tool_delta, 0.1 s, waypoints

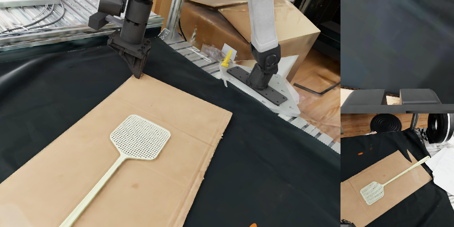R 10 420 670, -9 100 1, 27 2 96, 0. Camera 445, 15 62 77, 97 -23 0

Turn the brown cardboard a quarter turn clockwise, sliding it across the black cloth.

R484497505499498504500
